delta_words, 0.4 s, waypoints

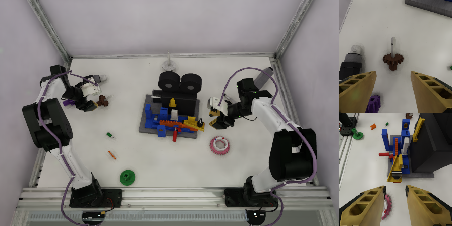R 157 836 446, -71 70 8, 13 1 99, 37. L -367 881 581, 41 85 33, 36 18 -92, 66. Camera 966, -2 87 49, 100 2 0

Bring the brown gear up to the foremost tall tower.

R open 1 L left 16 down 12 near 2 tipnear 1 cw 1 tipleft 1 close 1
